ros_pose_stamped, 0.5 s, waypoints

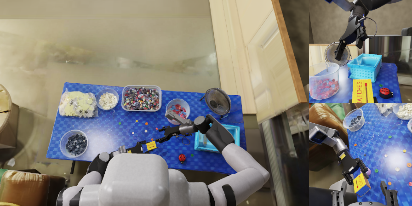R 296 -66 242, -9 81 -57, 83 -26 -49, 70. L 247 -5 142, 26 -96 -9, -97 -26 0, 42. Camera 58 -22 1419, 34 -2 -94, -2 -100 1
right_pose: {position: {x: 0.2958, y: -0.0658, z: 0.2421}, orientation: {x: -0.771, y: -0.438, z: -0.182, w: 0.424}}
right_gripper: {position: 0.0700}
left_pose: {position: {x: 0.2473, y: -0.0055, z: 0.1421}, orientation: {x: 0.585, y: -0.450, z: 0.536, w: 0.410}}
left_gripper: {position: 0.0418}

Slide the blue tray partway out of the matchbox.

right_pose: {position: {x: 0.2832, y: -0.0728, z: 0.2144}, orientation: {x: -0.670, y: -0.569, z: -0.236, w: 0.415}}
right_gripper: {position: 0.0704}
left_pose: {position: {x: 0.2471, y: -0.0057, z: 0.1420}, orientation: {x: 0.585, y: -0.450, z: 0.536, w: 0.409}}
left_gripper: {position: 0.0000}
